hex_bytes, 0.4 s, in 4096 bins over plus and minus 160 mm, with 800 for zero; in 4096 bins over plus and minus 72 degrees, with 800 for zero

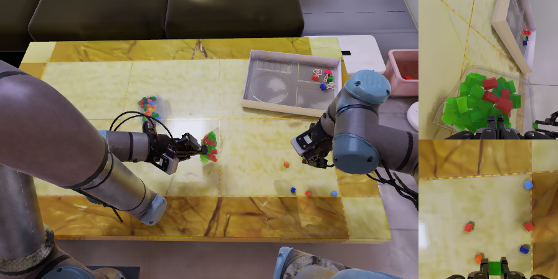R 243 752 354, -15 99 -1, -8 -2 -100, 15. L -48 751 384, 84 50 19, 49 -87 11, 4. Camera 857, -4 87 49, 100 4 0

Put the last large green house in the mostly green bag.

2817456607C5717711FE9800800800800800800FFF
